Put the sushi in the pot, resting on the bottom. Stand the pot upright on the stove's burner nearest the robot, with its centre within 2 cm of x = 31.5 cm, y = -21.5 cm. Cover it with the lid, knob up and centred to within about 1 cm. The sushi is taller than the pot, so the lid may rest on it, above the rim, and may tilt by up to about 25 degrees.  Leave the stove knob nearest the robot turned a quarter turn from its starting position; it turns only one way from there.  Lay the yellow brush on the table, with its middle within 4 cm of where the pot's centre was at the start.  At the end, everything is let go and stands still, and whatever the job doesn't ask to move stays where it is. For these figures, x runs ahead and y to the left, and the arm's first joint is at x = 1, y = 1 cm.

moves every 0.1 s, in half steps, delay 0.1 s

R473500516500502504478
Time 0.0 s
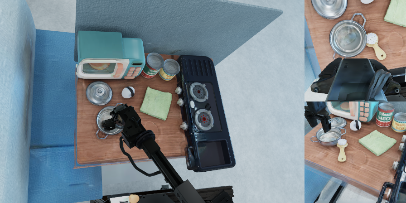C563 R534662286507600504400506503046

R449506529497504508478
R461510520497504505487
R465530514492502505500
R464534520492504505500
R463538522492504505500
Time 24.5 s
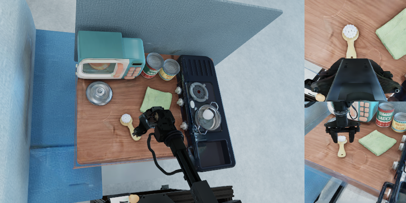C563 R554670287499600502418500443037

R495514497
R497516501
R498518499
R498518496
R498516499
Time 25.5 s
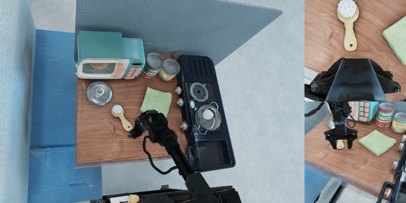C563 R553676287499600501418500442037

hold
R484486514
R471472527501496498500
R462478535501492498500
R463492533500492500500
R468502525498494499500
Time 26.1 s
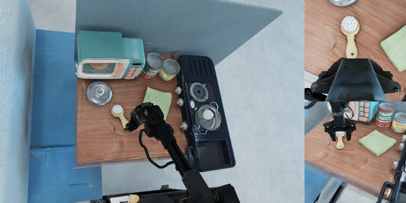C563 R547673294499600504420501440037

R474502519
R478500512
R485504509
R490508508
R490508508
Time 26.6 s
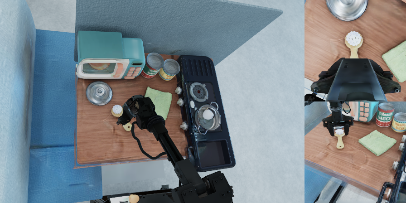C563 R543674297499600503420501440037

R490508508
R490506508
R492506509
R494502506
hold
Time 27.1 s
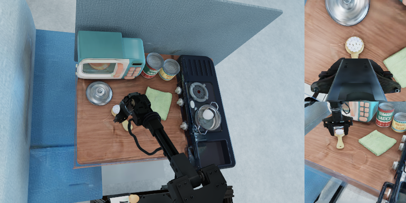C563 R541676299499600503420501440037

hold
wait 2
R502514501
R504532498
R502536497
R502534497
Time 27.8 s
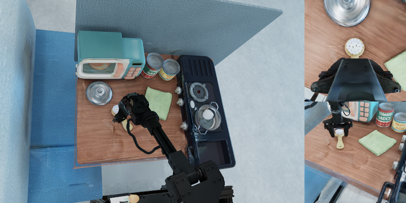C563 R541680299499600502420501439037

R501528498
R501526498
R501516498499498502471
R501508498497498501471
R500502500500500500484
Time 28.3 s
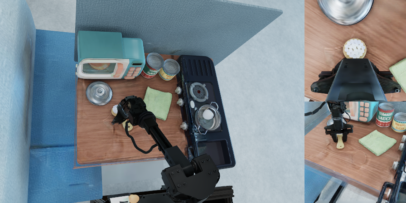C563 R541684299500600502421501439020

R501502498500500500489
R501502498500500500489
R500502500500500500489
R500470500
R500436500
R503436499
R503438507506500501490
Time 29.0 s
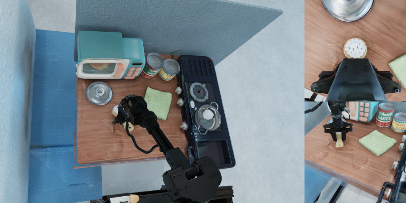C563 R541678298500600500421500439020

R505464503
R502482504
R502490501
R503492502
R503492502
R502492501
R502494501
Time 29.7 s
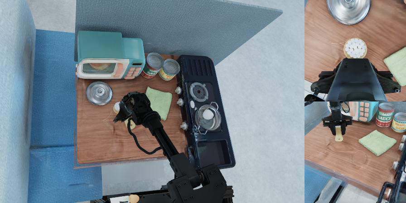C563 R541674298500600501421500439020

R502494501
hold
hold
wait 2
R476504490
R454506478
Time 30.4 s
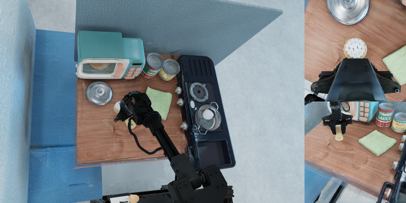C563 R540674298500600501420501441020

R460504482
R466520483499494502490
R474532486
R475536487
R475534487
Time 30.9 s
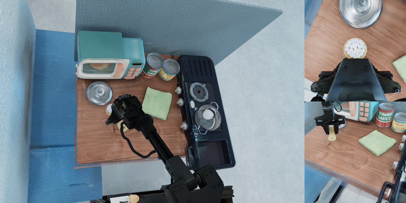C563 R534676296499600502421501439020

R481530488
R487526494
R492524495
R494526494
R494518494
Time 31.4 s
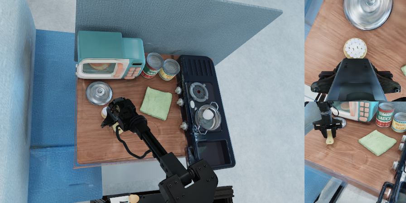C563 R532680295499600502421500439020

R494518494
R495522497
R496522495
R496518495500500500515
R495510497500500500515
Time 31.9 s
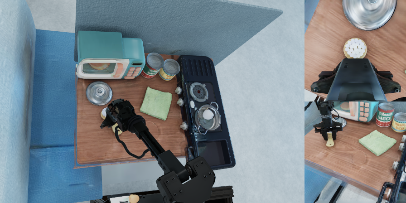C563 R532683295499600502421500439022

R493508496500500500512
R494510494
R495508497
R498506496
R499504497
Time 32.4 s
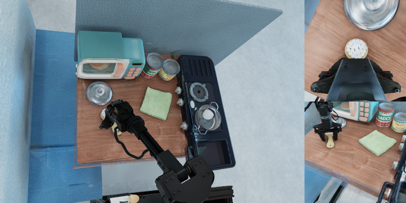C563 R532684294499600502421500439034

hold
hold
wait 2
R500466504500506500500
R502432508500512500500
R491420530500518500500
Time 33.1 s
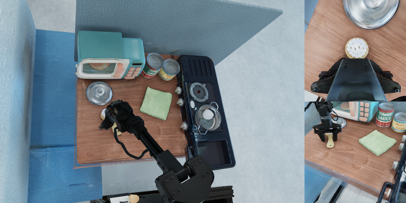C563 R531679295500600500418500443034

R480418554503522502500
R475450567503520502500
R475478569502520501500
R479498560497518498500
R480508554497514498500
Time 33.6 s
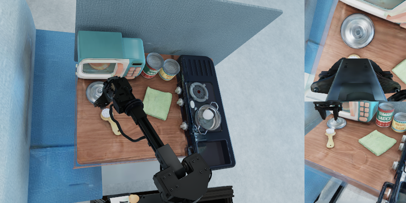C563 R525668309498600503410500456034

R485510547498510499500
R489512540496508500500
R493512533497508498500
R496510526498508499500
R500506514
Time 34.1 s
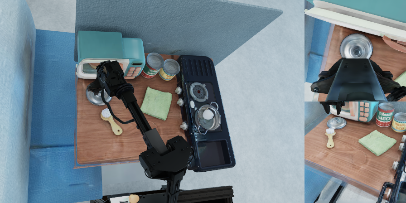C563 R520670318498600504407500462034

R502508508
R503510507
R503512507
R503512507
R502512508
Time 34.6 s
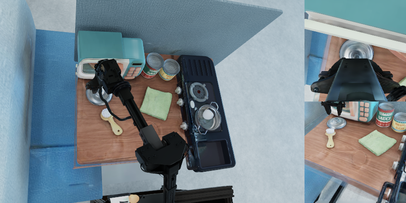C563 R519673320499600503407500463034

R501510510
R503506507
R507502504
R505498503
R505496503
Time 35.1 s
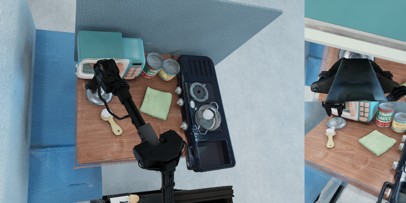C563 R519674321499600502407500463034

R505496503
R505496503
R503498502
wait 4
R499518494
R496536491
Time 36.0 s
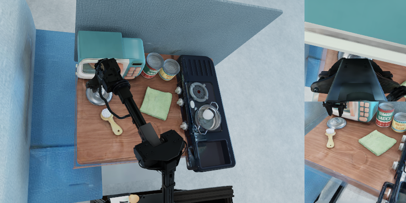C563 R520675321499600503407500464034

R496538491
R496536495
R497520501500498500466
R497510498500498500466
R497502498502498501480
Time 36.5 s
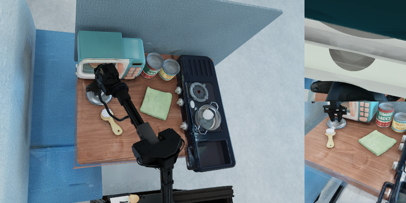C563 R520680320499600502407500464016

R496502500502498501485
R496502500500498500485
R497502498500500500485
R497468498
R498436499
R503432499
R504434505
R503458502
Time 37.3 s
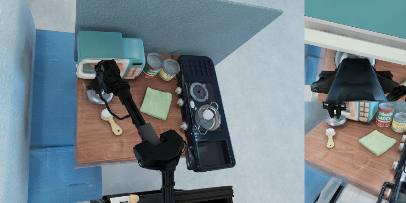C563 R520673320500600501407500464016

R501478503
R502486501
R502486501
R502488501
R502488501
R500490500
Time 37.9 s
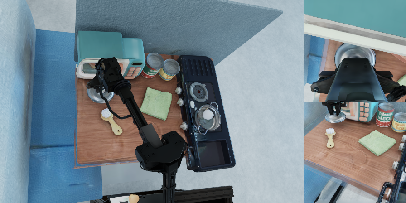C563 R520671320500600501407500464016

R500492500
R502496501
R502498501
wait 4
R507474481503486499490
R517448458507474497490
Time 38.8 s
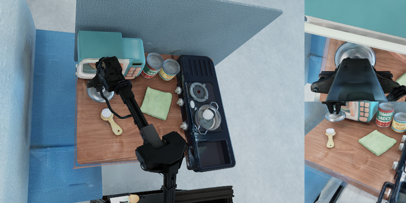C563 R521669318500600501408500461016

R548432454512466496490
R570428459514462497490
R578448473512470496490
R581464487512478496490
R576476491511478497490
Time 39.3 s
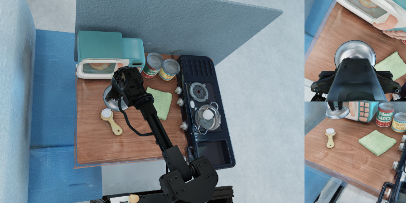C563 R538656309504600509425508434016

R575484493509478496490
R580486496509480494490
R579490498509480494490
R579492498509480494490
R583494496509480494490
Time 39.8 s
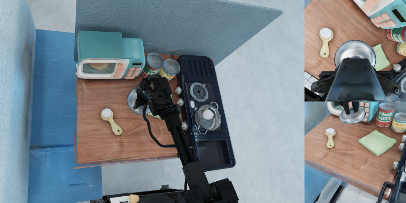C563 R553653307506599514441515421016

R580494496509480494490
R582494497507480493490
R582494497507480493490
R579496495507482493490
R579496495507482493490
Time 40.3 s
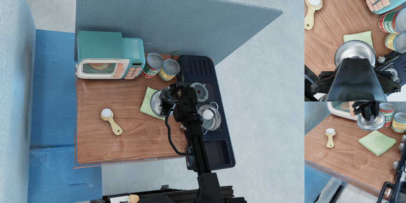C563 R574652306510597521464523410016

R580494496507480493490
R581494494507482493490
R582496497507484493490
R584498498507484493490
R583500500507482493490
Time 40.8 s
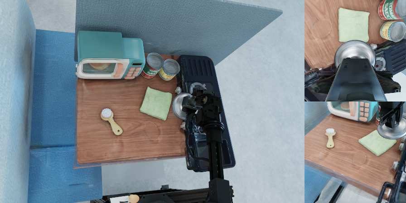C563 R590650305512596527484528405016

R585502497506482490490
R585502497506484490490
R580504496505484492490
R554506496503494495490
R547510496503500499490
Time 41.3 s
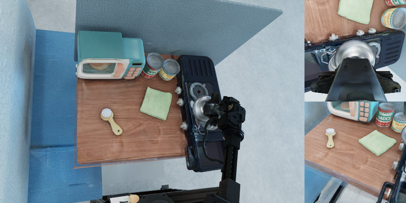C563 R607649303515594532502532405016

R542512501
R545514500503500499490
R539514498
R531512500
R524510503
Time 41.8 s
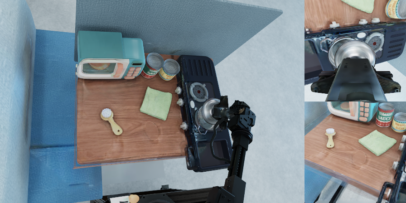C563 R615650303514593533505533406016

R513512499
R505516496
R499516494
R497518493
R499514494
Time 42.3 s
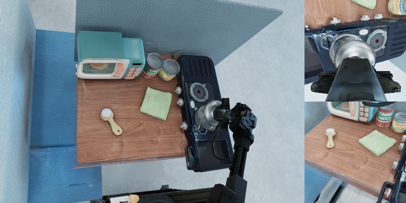C563 R616653301514593533504532405016

R499510497
R500506500
R501504503
R501504503
R501504503
hold
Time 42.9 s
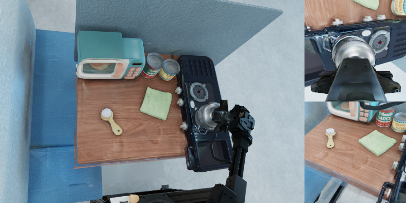C563 R616654301514593533504533406016

hold
hold
hold
R497508501
R494512499
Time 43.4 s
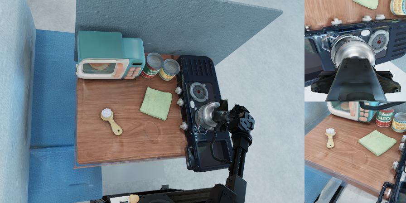C563 R616654301515593534504533406016

R492514497
R492512497
R493510493
R493506496
R495502497
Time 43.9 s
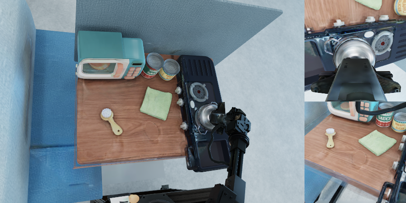C563 R615658300514593533503533405016

hold
hold
R497498501501498498517
R499496502501498498517
R497498501500498500514
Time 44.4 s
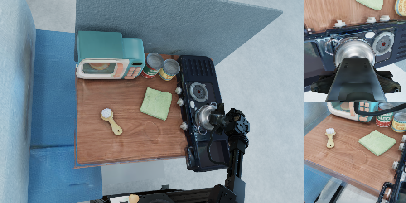C563 R615658300515593533504533406030

hold
hold
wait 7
R495472497
R490448494
R463458503492498497477
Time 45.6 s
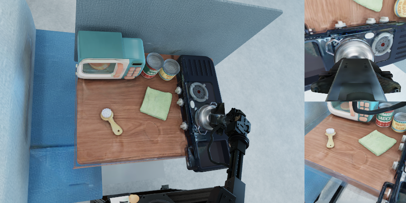C563 R613652299514593533504533406026

R438482513483498497477
R430500517481492497487
R426506520481490497500
R424512519478492498500
R429514519479490499500
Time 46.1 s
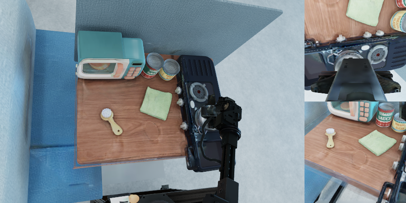C563 R598651302515597520506519402006

R444542514477490500500
R460566508472492499500
R470564502474494500500
R490558496484498499500
R507552493491500499500
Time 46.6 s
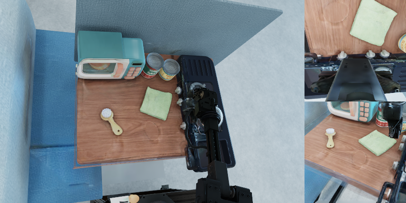C563 R590662304514599506511504401006

R515548491
R515544491
R517536492
R514528492
R514524492
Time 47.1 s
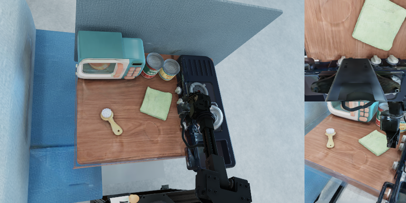C563 R591669303514599505510503401006

R511522493
R513522494
R512522496
R511522493
R510516495
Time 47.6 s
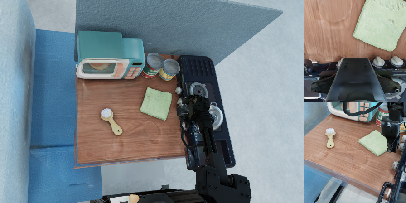C563 R593673303514599505510503401006

R508510495
R507508497
R507508497
R507508497
R507506497
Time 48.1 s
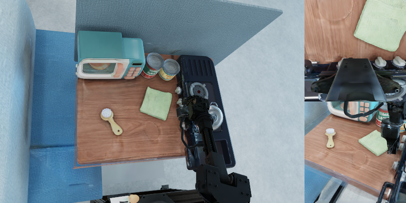C563 R593674302514599504510503401006

R504504498
hold
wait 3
R500512500
R503524499
R503528495
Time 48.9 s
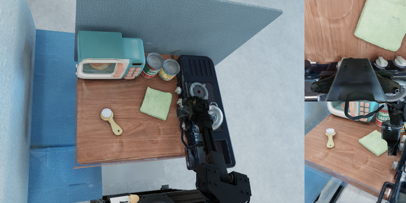C563 R594676302515599504510503401006

R503526492
R505510489
R505496484
R505492484
R505496484
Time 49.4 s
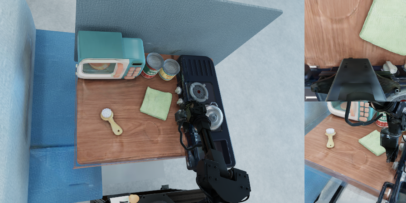C563 R594680299514599502510501401006

R504494490
R505496489
R503498488
R504500486
R504504486
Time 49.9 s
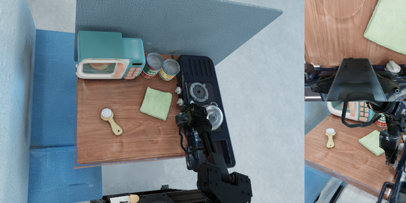C563 R595679298514599504511503401006

R503504488
R503500492
R503500495
R502500497
R502500497
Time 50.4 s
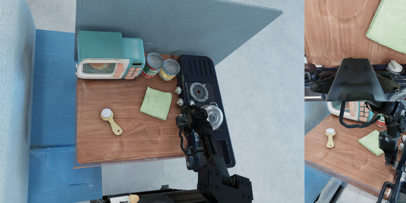C563 R595679297515599504511503401006

R502500497
R502500497
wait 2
R497474501
R490450505
R491420506498500503540
R493396512503498507540
R500384512505498508531
